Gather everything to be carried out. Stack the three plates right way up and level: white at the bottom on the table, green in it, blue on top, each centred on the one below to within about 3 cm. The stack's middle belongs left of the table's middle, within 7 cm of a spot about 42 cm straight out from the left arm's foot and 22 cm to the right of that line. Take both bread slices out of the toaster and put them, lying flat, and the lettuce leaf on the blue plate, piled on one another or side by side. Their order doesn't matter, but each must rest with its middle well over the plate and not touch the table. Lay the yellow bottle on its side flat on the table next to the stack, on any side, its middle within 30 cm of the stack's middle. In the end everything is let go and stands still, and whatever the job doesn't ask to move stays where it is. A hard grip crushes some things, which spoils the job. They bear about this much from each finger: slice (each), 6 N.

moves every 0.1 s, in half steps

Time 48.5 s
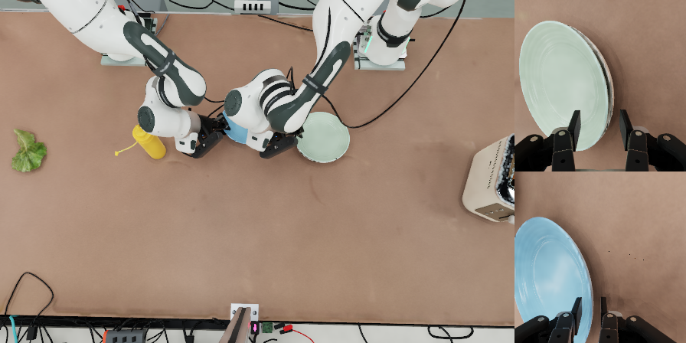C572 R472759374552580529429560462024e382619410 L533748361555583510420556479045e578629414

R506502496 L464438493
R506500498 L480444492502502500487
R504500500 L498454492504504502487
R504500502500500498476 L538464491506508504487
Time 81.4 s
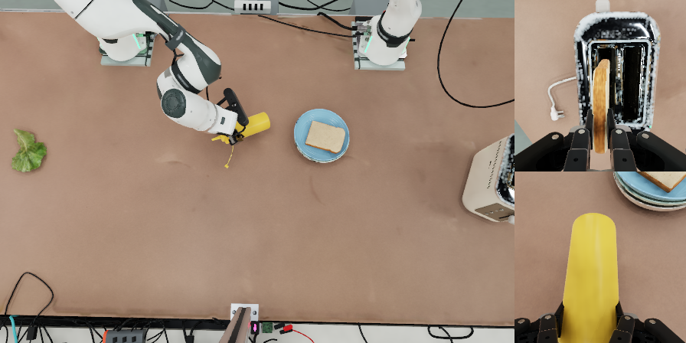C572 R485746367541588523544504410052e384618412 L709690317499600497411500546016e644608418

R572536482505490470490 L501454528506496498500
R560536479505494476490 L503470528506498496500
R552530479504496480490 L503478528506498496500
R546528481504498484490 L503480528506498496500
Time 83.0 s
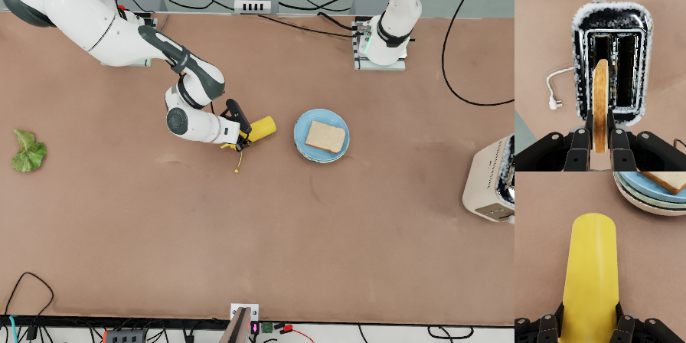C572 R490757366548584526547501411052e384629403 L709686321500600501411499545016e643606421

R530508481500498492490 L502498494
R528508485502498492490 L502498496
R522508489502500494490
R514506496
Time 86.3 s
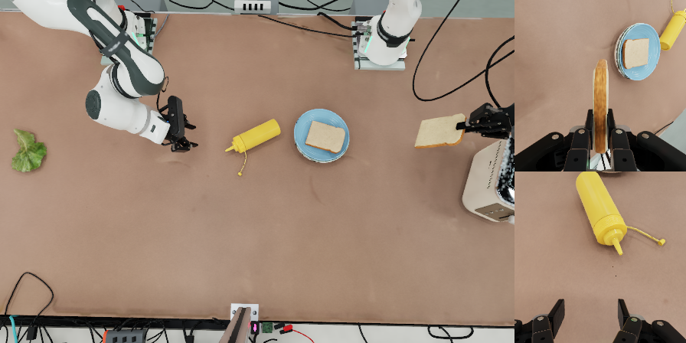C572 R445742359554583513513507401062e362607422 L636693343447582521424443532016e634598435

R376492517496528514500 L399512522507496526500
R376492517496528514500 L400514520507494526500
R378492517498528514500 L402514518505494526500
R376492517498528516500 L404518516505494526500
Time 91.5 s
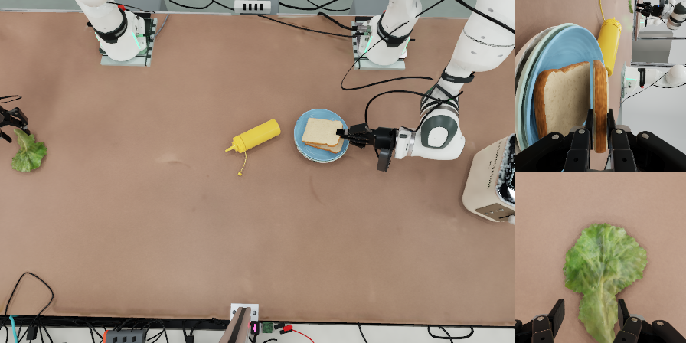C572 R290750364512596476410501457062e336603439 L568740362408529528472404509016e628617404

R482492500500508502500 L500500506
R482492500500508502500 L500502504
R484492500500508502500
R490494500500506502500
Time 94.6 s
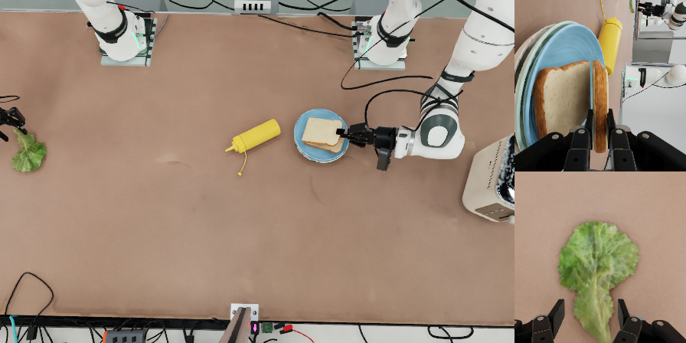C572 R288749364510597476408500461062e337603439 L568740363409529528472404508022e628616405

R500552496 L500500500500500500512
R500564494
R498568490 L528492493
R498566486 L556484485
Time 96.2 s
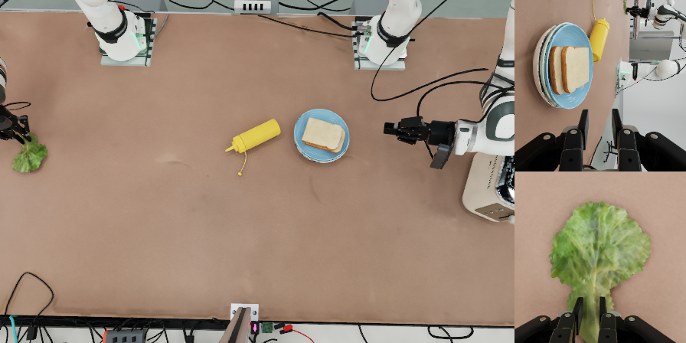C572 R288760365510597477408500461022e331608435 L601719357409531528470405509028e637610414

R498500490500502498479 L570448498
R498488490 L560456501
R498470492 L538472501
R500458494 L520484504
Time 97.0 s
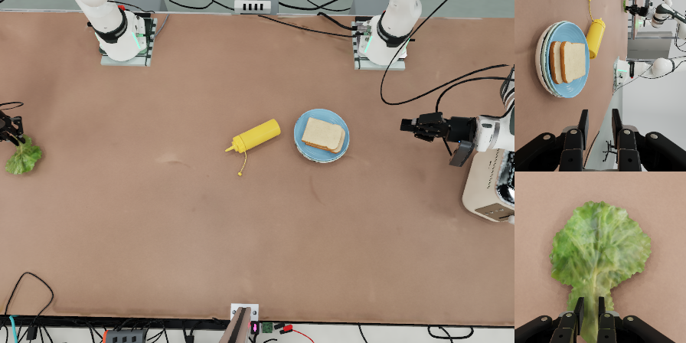C572 R287755361510596474409499460020e332606436 L610713356409531528470405508028e640609416

R506452520504504500481 L502494504
R507456522506504500490 L504496502
R509460524506504500490
R509462526506504500490
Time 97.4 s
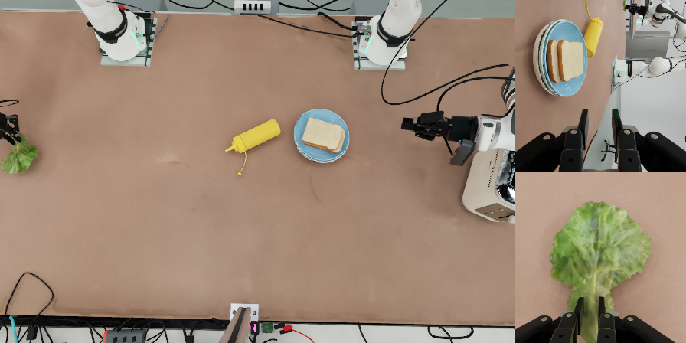C572 R287751360511596474408499460019e334605437 L610712357409530528472404508028e641609416

R509468526506502500490
R509472526506502500490
R509478528506502502490
R509480528506502502490
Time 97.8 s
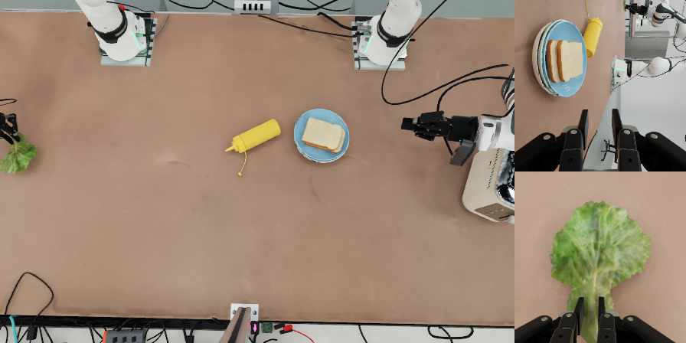C572 R287749360511596474408499460019e335604438 L610712357409529528472404508028e641609416

R509482528506502502490
R509482528506502502490
R509482526506504500490
R508484518
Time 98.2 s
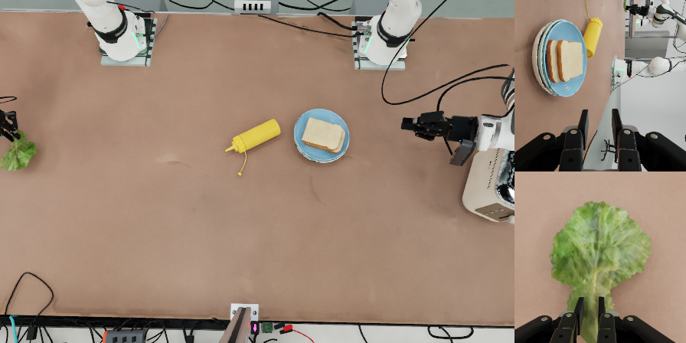C572 R288748363511596476408500461019e337603439 L610712357409529528472404508028e641609416

R506488510
R504496504
hold
R498506498
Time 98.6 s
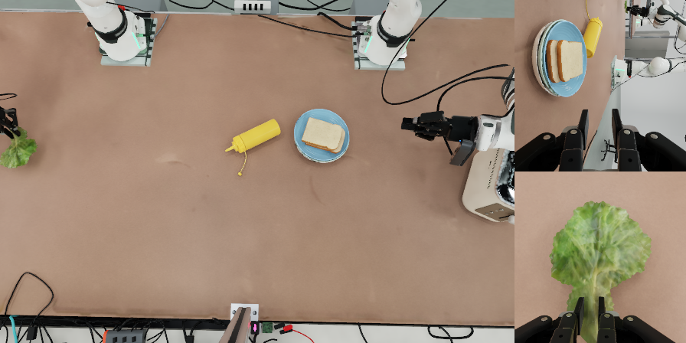C572 R289746364510597476408500461019e339602441 L610712357409529528472404508028e641609416

R496506496
R496506494
R496506494
R496506494
R496506494
R496506494
R496506494
R496506494
R496506494
R496504494
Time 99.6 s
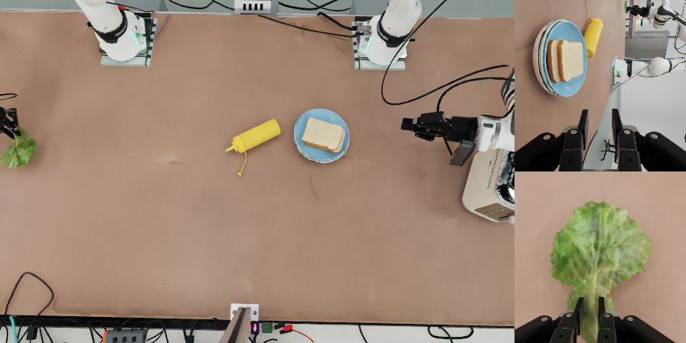C572 R289747364510597476408500461019e339602441 L610712357409529528472404508028e641609415

R496504494
R496502496
hold
hold
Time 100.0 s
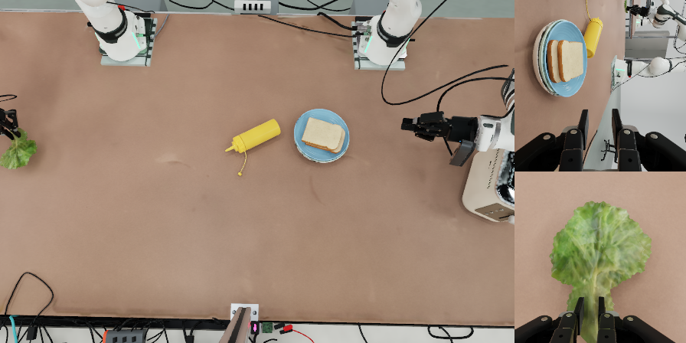C572 R288747363511597476408501461019e338602440 L610712357409529528472404508028e641609415

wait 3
R530496501500494500490
R560496501500490500490
R586494502498486500490
R608492505498484500490
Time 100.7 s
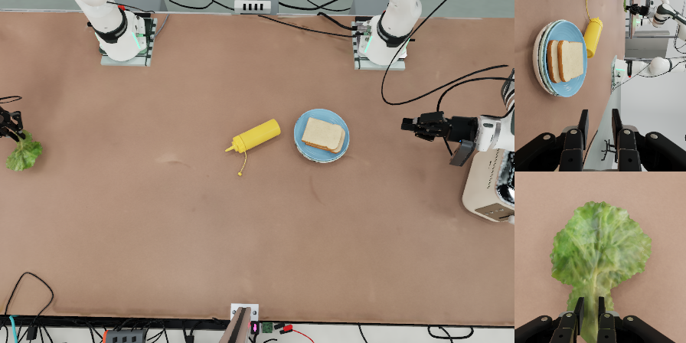C572 R294748362512597477409502458019e339602440 L610712357409529528472404508028e641609415

R614484511498484500490
R612476517496484500490
R611470521496484500490
R609470523494484502490
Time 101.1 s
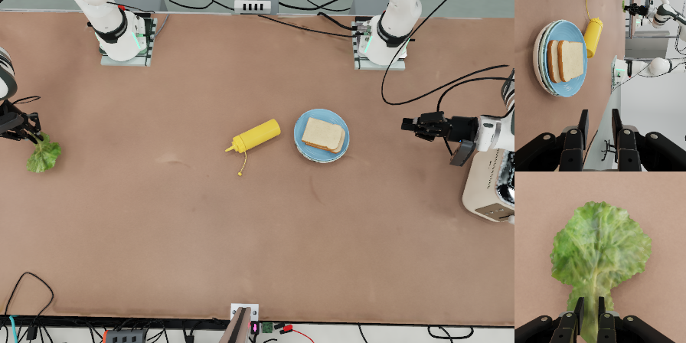C572 R310749360516596479413504451019e344600440 L610712357409529528472404508028e641609415

R607470523494484502490
R607472525494484502490
R607474525496484502490
R603476526496484502490
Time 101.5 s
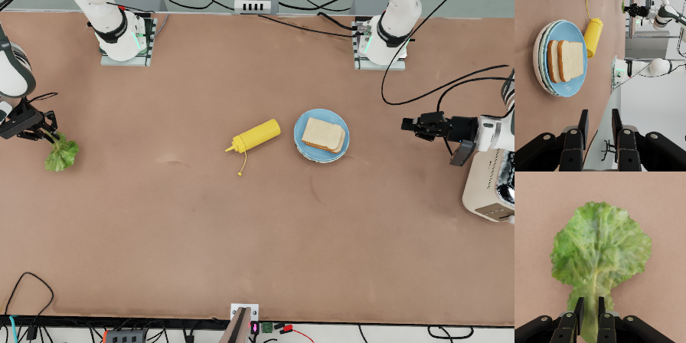C572 R325747360519596479417504444019e350598442 L610712357409529528472404508028e641609415

R601476526494484502490
R601476524494484502490
R599476526494484502490
R597476526494484502490
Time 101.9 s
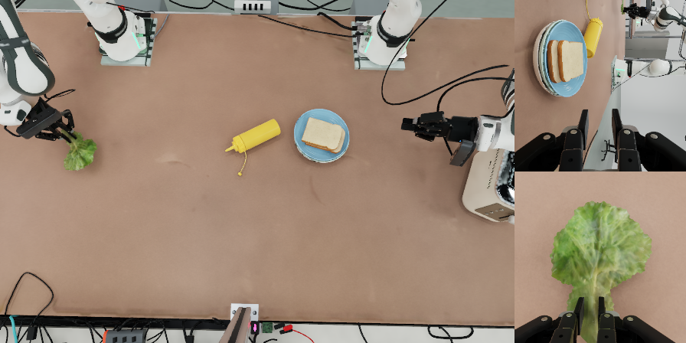C572 R341746360522596480422505438019e356597444 L610712357409529528472404508028e641609415

R597476526494484502490
R595478526494484502490
R593478524494484502490
R593478524494482502490
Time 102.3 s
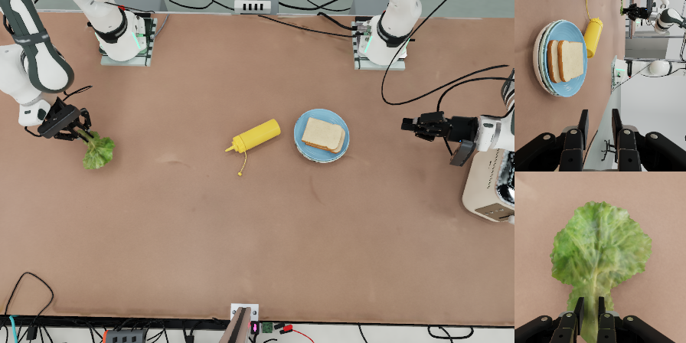C572 R356745360525595482427506432019e361596446 L610712357409529528472404508028e641609415

R591478524494484504490
R591480524494484502490
R591480524494486502490
R589480524494488502490
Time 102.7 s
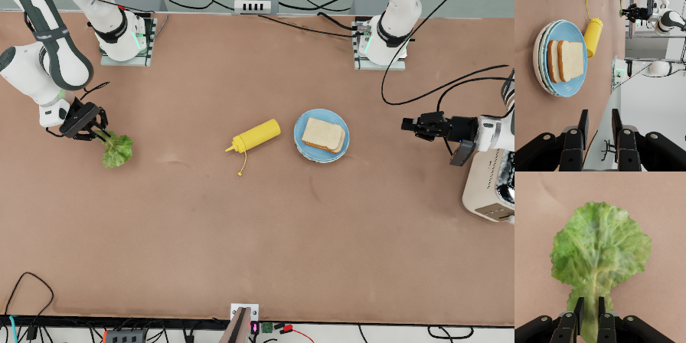C572 R371745360528595483434506425020e365596447 L610712357409529528472404508028e641609415

R587480524494488502490
R587480524494488502490
R587480522494490502490
R587478520494490502490
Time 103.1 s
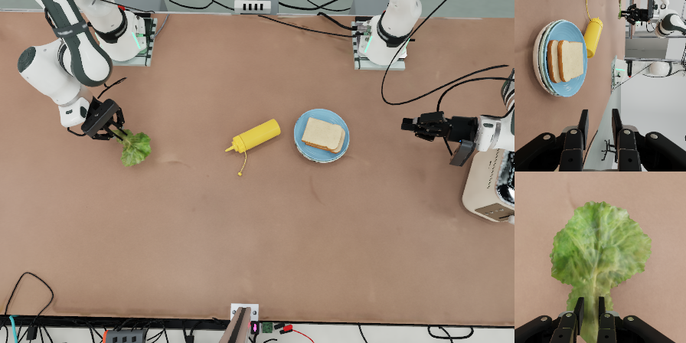C572 R386744361530594485441506419020e368596447 L610713357409529528472404508028e641609415

R588478518494490502490
R586478516496490500490
R588478512496490500490
R590478508494490498490
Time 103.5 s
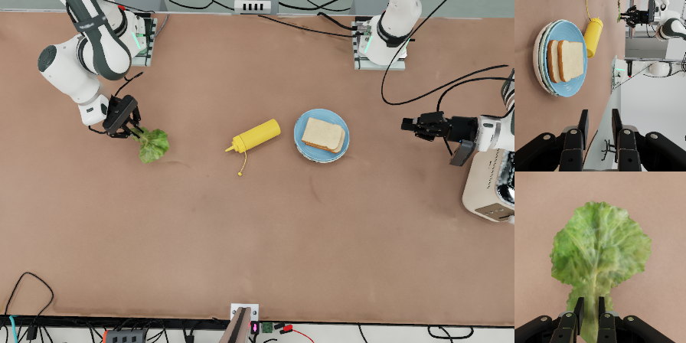C572 R400743363531594487447505415020e370596448 L610713357409529528472404508028e641609415

R590480506494490500490
R592484504496490498490
R594488504496490498490
R592492502498488498490
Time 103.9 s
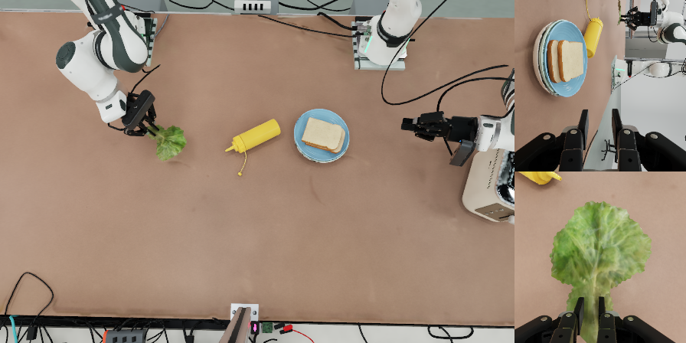C572 R414740363533594487453504412020e372596449 L610713357409529528472404508028e641609415

R592498502498488498490
R596500500500488498490
R596504500500488498490
R598504500500488498490
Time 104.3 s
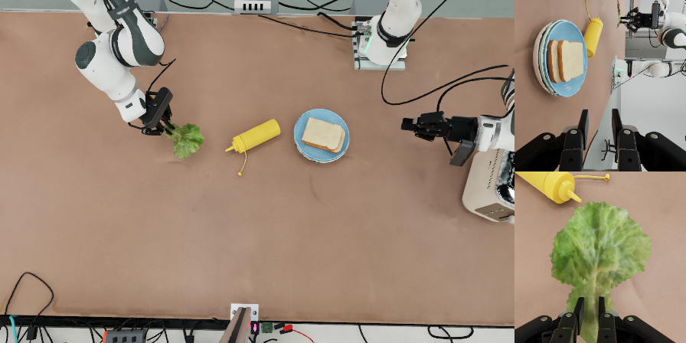C572 R428738364534593489460503408020e373597446 L610713357409529528472404508028e641609415

R600504500500486496490
R600502500500486496490
R600502500500488496490
R602502498500488496490
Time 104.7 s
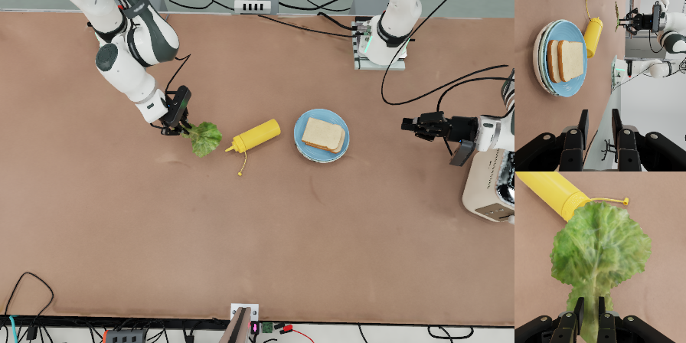C572 R443738364535593491467503406020e374599440 L610713357409529528472404508028e641609415

R600502498500488496490
R598502498500488496490
R598502496500486496490
R598502496500486496490
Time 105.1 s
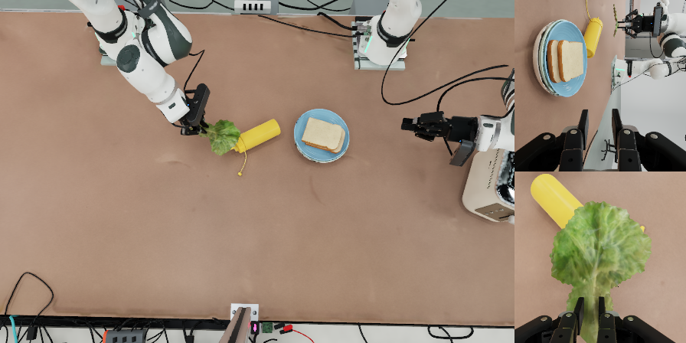C572 R457737364537593493475503403020e376601434 L610712357409529528472404508028e641609415

R600502498500486496490
R600502498500486496490
R600502500502486496490
R600502500502486496490
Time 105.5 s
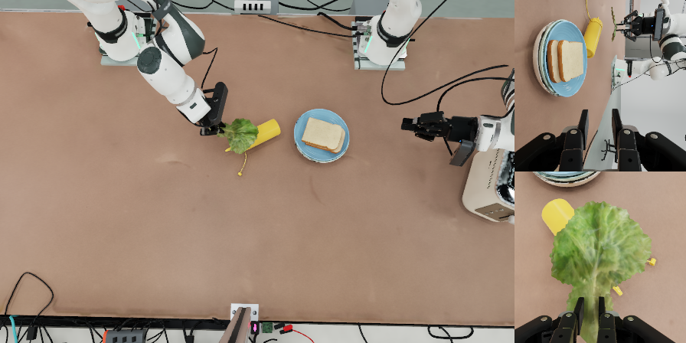C572 R472736364539592494482502402020e380605429 L610712357409529528472404508028e641609415

R600502500502486498490
R600502500502486498490
R600500500502486498490
R602500500504486498490
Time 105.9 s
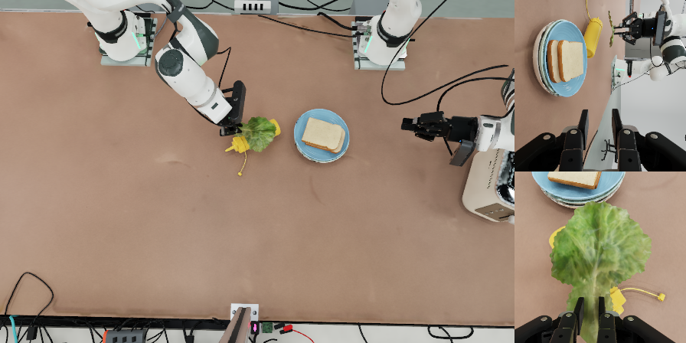C572 R486736364541591497490501401020e385609424 L610712357409529528472404508028e641609415

R600500500504486498490
R602500498502486498490
R604500497502486498490
R604500499502486500490
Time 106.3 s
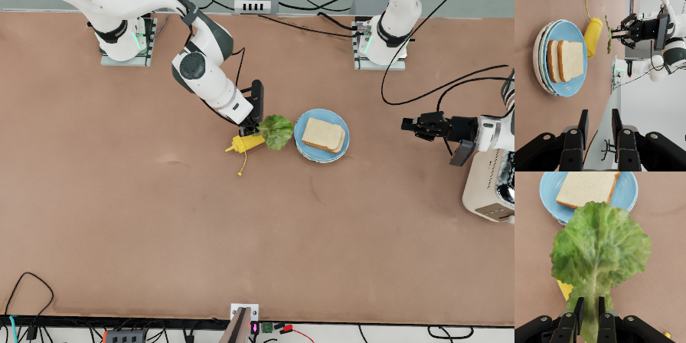C572 R501735364542591500497501400020e391615420 L610712357409529528472404508028e641609415

R606500499502484500490
R606498497502484498490
R606498497502486498490
R606498497502486498490
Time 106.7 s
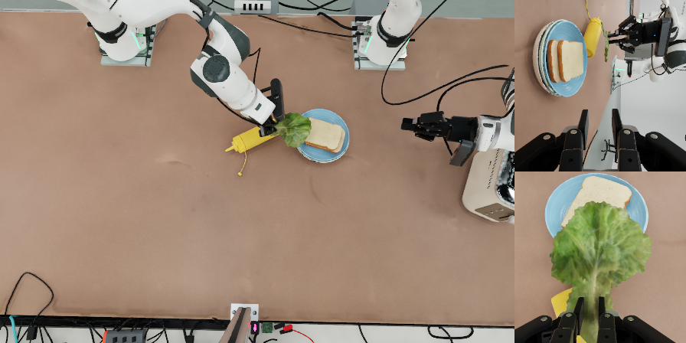C572 R515735364542590503505501400020e398621417 L610713357409529528472404508028e641609415

R608498497502486498490
R608498497502486498490
R610496497502484498490
R610496497502484498490
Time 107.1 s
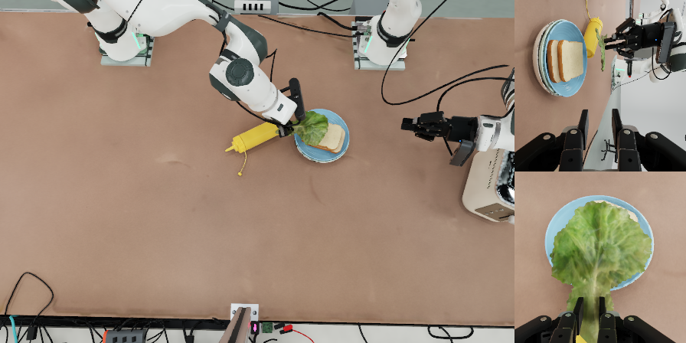C572 R529734364543590506513500401021e406630414 L610713357409529528472404508028e641609415

R610496497502484498490
R612502497500484498490
R612506497500484496490
R590524496500486496490
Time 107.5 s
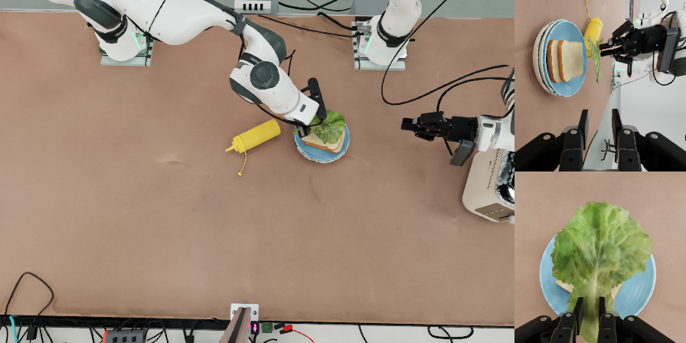C572 R543734364542590508519500402021e414641414 L610713357409529528472404508028e641609415

R568538496500490496490
R540544495500492496490
R524540497500492498490
R516526500500492498490
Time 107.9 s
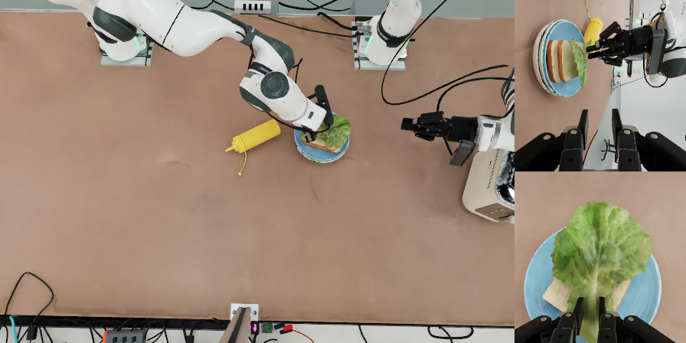C572 R548742363542590509519501402021e419650413 L610713357409529528472404508028e641609415

R516512502500492498490
R516498504498492496490
R514492506498492496490
R514490508498492498490
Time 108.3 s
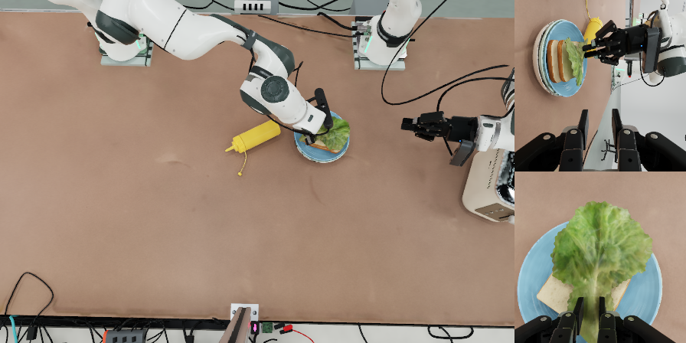C572 R548744363543590510520501402021e420652413 L610713357409529528472404508028e641609415

R514490508498492498490
R514490508498492498540
R512490508500494498540
R510494508500494498540
